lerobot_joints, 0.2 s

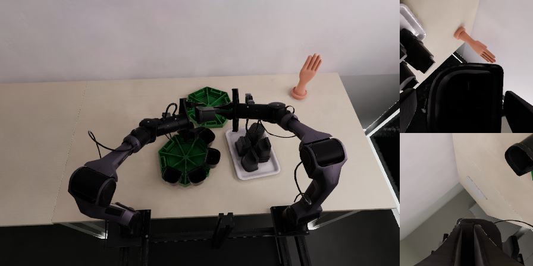R joints 15 105 -64 93 56 6, 370 -28 250, 27 92 -28, -64 -4 -77, 11. L joints -26 85 -53 -91 30 -19, 339 39 250, 50 -78 -37, 66 6 75, 90. Camera -178 41 1010, 50 0 -86, -1 -100 -1
{"right_j1.pos": 14.9, "right_j2.pos": 105.4, "right_j3.pos": -63.7, "right_j4.pos": 93.0, "right_j5.pos": 56.0, "right_j6.pos": 6.0, "right_grip.pos": 11, "left_j1.pos": -26.1, "left_j2.pos": 85.4, "left_j3.pos": -52.5, "left_j4.pos": -91.1, "left_j5.pos": 29.8, "left_j6.pos": -19.2, "left_grip.pos": 90}

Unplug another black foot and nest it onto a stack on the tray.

{"right_j1.pos": 14.9, "right_j2.pos": 105.4, "right_j3.pos": -63.7, "right_j4.pos": 93.0, "right_j5.pos": 56.0, "right_j6.pos": 6.0, "right_grip.pos": 0, "left_j1.pos": -26.1, "left_j2.pos": 85.3, "left_j3.pos": -52.5, "left_j4.pos": -90.5, "left_j5.pos": 29.8, "left_j6.pos": -19.3, "left_grip.pos": 90}
